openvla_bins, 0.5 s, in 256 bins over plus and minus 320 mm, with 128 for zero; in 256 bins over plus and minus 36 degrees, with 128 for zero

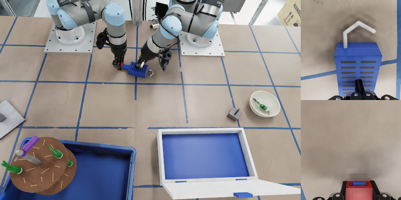R -154 -180 1009, -7 49 87, 23 -84 50, 39. L -65 -171 979, -47 35 81, -24 83 -50, 0. Camera 813, 6 -50 -86

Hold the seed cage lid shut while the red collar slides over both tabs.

132 129 128 128 128 128 0 128 128 128 128 128 128 0
